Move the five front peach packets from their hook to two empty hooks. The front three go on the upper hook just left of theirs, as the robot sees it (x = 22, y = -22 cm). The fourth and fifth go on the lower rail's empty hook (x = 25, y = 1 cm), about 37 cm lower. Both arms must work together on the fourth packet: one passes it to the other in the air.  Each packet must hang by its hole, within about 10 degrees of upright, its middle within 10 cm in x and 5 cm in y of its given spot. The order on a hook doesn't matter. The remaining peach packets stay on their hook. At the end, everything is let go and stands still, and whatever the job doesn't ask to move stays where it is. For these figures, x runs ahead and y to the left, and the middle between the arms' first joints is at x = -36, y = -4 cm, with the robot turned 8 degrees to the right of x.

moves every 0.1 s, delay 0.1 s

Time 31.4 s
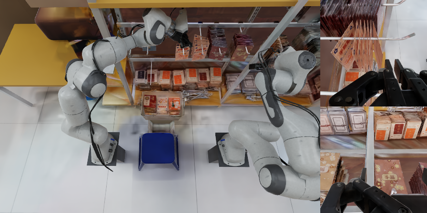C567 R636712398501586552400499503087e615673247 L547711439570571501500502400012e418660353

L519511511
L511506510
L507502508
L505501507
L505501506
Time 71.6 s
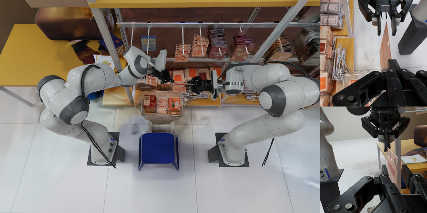C567 R536746394401501510510509599028e618646322 L518743396571569486490491401003e407646320

R499501504
R499500504
R499500503
R499500502
hold
hold
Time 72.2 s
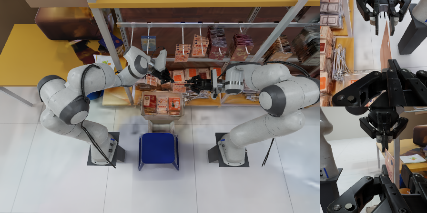C567 R536746395401501511511509599028e617646322 L518743396571569486490491401003e407646320

hold
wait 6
R500502499500499500471
R500502499500499500471
R500502500500499500475
R500501500500499500485
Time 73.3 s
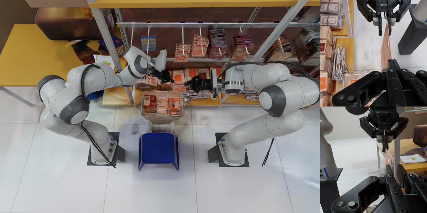C567 R536746395401501510511509599010e617646322 L518743396571569486490491401003e407646320

R500501500500500500494
hold
hold
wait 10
L501499499500501500514
L500499499500501500508
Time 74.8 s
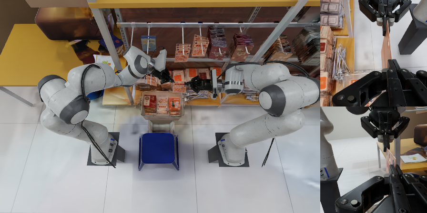C567 R535746394401502510510509599003e617646322 L517743396571569487490491401003e407646321

L497496499500501500508
L493495502
R497504502 L481489503
R493509502499501500496 L470482504501499502500
R484526504497503500496 L451474503503498503500
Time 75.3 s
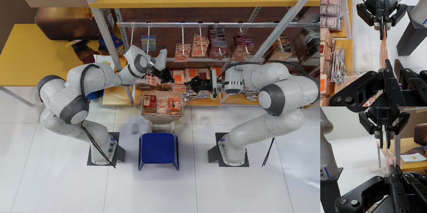C567 R535747395401502510510510599003e616647324 L518741396572568485488490401012e406646319

R475540506496505500496 L435469499504497505500
R464553508495506500496 L420468493505495507500
R458561509494506499496 L412467488505494508500
R451564515493506499496 L409468485506493508500
R446563520492505499496 L408469484506493508500
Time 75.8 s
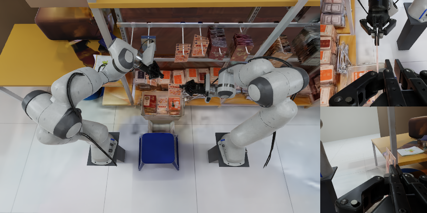C567 R527761396401503517517516597003e609651336 L498728396570570488490494401012e401646303

R440562526492505499496 L411471484505493508500
R436561529492505499496 L415473484505493507500
R434560531492505498496 L431480487504493506500
R433559531491505498496 L446487489503494505500
R438556533492504499496 L465497492501495504500
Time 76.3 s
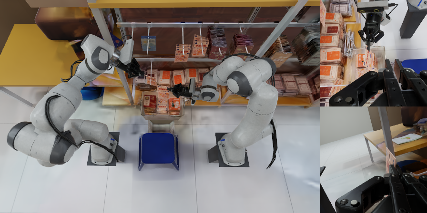C567 R507781404403506523523526594003e594664355 L471715391566575496495499400012e395652280

R442552534493504499496 L479503495500497503500
R451546537495503500496 L487507498500497503500
R458542538496502500496 L490508500499498503500
R468535536497501500496 L490508500499498503500
R475531533 L490507500499498503500
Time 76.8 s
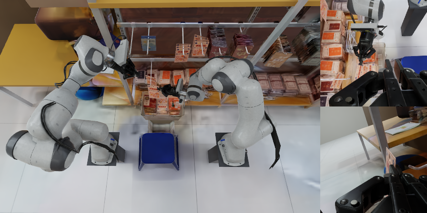C567 R489798415404508525526530592003e583681366 L467713389565576498496500400012e394654275

R482522524 L492505501500498502500
R488516516 L494503501
R491509508 L497501500
R494504503
R495501500
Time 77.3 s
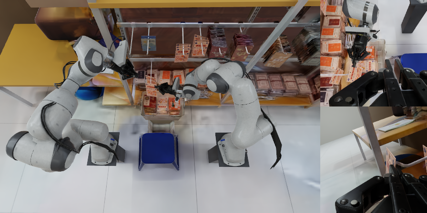C567 R484805423404507527528531591003e580691371 L464715389564577498498500400012e394655274

R496499498
R496499497
R496498497
R497498496
R499498497
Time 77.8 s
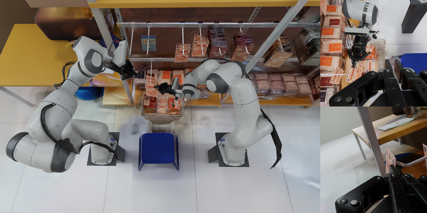C567 R483806423404508526527532591003e580691371 L464715389564577499498500400012e394655273

R501498498
R502497500
R502497500
R501497500
R501497499
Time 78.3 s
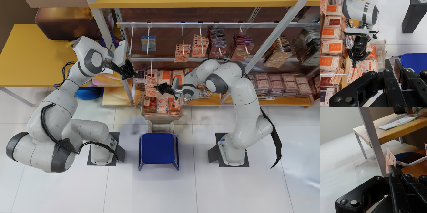C567 R483806423404509526527532591003e580691371 L464715389564577499498500400012e394655273

R501498498
R501499498
R501500497
R501500498
R501500498
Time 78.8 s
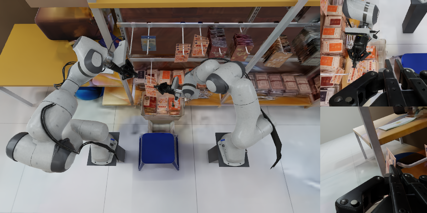C567 R483805423404509525527532591003e580690370 L464715389564577499498500400012e394655273

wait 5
R500501502
R500502503
R501505506
R501507509
R501511513
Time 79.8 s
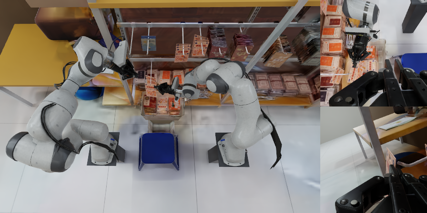C567 R483805423404509525527532591003e580690370 L464715389564577499498500400012e394655274

R500514515
R498517517
R497521519
R496524519
R496525520
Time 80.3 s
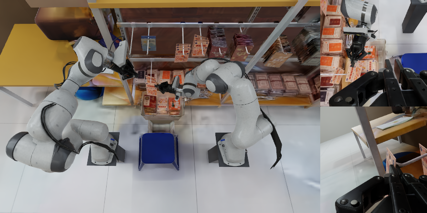C567 R484807426404509525527531591003e580692371 L464715389564577499498500400012e394655274

R498524524
R500523529
R499519531506501500496
R499515533511501500496
R499512535520501499496
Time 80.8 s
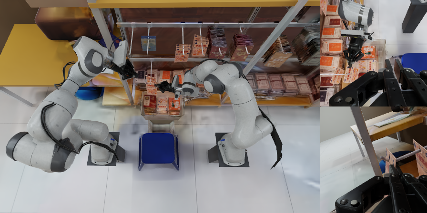C567 R484811430404510525527530592003e579697373 L464715389564577499498500400012e394655274

R499510538527501499496
R498508534526501500496
R498509526522500501496
R498509517515500502496
R497509510509500502496
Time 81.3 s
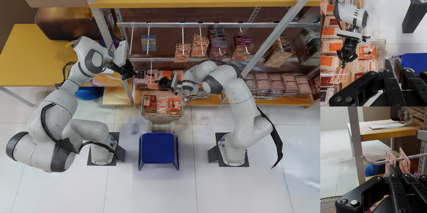C567 R484812440404506527527506596003e578703375 L464715389564577499498500400012e394655274

R497508506506500502496
R497507504504500502497
R497507504504500502497
R497507503503500502497
R498507503503500502497
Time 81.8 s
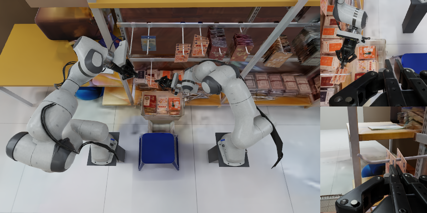C567 R484813441404505527527502596003e578705376 L464715389564577499498500400012e394655274

R498506502
R499503502
R500501502
hold
hold
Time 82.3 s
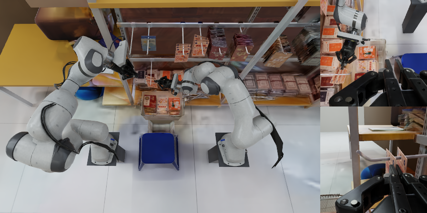C567 R483814442404502526526500596003e578708377 L464715389564577499498500400012e394655274

hold
hold
R501500500499501499514
R501500500499501499509
R504500499499501499507
R507500497
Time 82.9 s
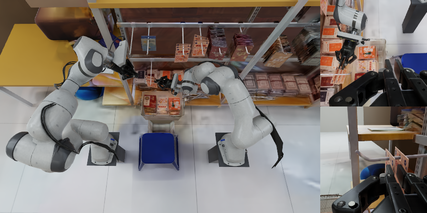C567 R483814442404502527527500596013e578708377 L464715389564577499498500400012e394655274

R515500492
R522498487
R529495475
R532489464
R533484452
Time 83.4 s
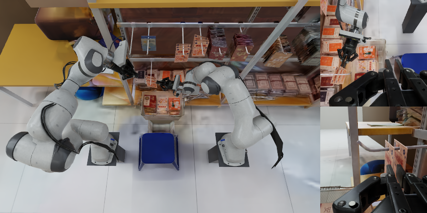C567 R489818440404504528528500596012e579707377 L464715389564577499498500400012e394655274

R533480444
R526479448
R520478456
R512478470
R507479481500499503500
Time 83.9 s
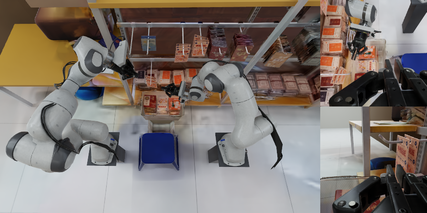C567 R499818426404505528529500596012e582701377 L464715389564577499498500400012e394655274

R504480489501499503500
R502482492501499503500
R501484493501499503500
R501485493500498503500
R501487494
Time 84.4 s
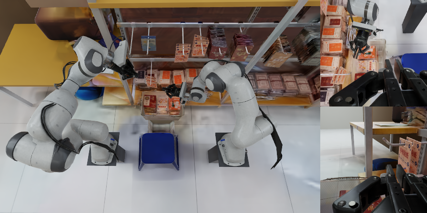C567 R499816423404504528529500596012e583698376 L464715389564577499498500400012e394655274

R502491496
R502494498
R500498498
hold
R498502499
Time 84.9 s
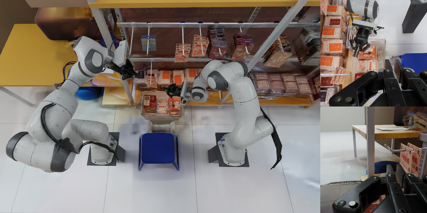C567 R500812422404502527527501596012e585696376 L464715389564577499498500400012e394655274

R499503500
R499503501
R499503501
R499503501
R499503501
R499503501
R499503501
R499503501
R499503501
R499503501
R499502501
R499502501
R499501501
R499501501
